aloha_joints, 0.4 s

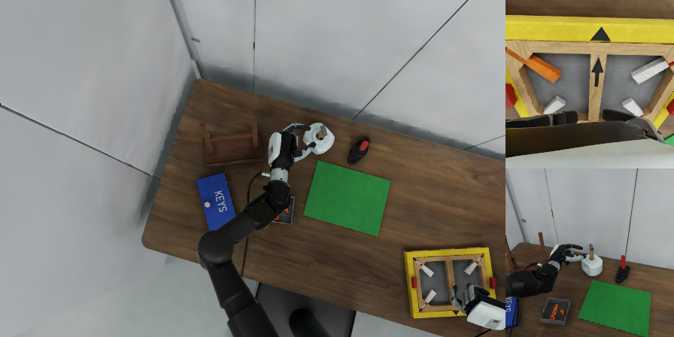R joints -37 -82 82 -1 -94 5 -62, 294 -298 65, 39 14 -91, -34 94 0, 29, tips -55 128 170, -51 176 167, -38 120 98, -57 127 97, -78 130 93. L joints -49 48 -74 14 -72 -3 45, 604 255 118, 56 -83 -3, 83 55 7, 35, tips 63 123 172, 58 180 164, 42 123 105, 60 125 99, 80 126 100. Camera 303 350 1218, 14 4 -99, 27 -96 0
[-0.862, 0.838, -1.290, 0.236, -1.256, -0.055, 0.779, 0.37, 0.063, 0.123, 0.172, 0.058, 0.180, 0.164, 0.042, 0.123, 0.105, 0.060, 0.125, 0.099, 0.080, 0.126, 0.100, -0.641, -1.423, 1.425, -0.011, -1.635, 0.083, -1.081, 0.30, -0.055, 0.128, 0.170, -0.051, 0.176, 0.167, -0.038, 0.120, 0.098, -0.057, 0.127, 0.097, -0.078, 0.130, 0.093]

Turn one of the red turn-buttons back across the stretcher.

[-0.862, 0.838, -1.290, 0.236, -1.256, -0.055, 0.779, 0.43, 0.062, 0.124, 0.172, 0.058, 0.180, 0.164, 0.042, 0.123, 0.105, 0.060, 0.125, 0.099, 0.080, 0.126, 0.100, -0.792, -1.504, 1.417, 0.073, -1.610, -0.184, -1.106, 0.30, -0.055, 0.128, 0.170, -0.051, 0.175, 0.167, -0.038, 0.120, 0.098, -0.057, 0.127, 0.097, -0.078, 0.130, 0.093]
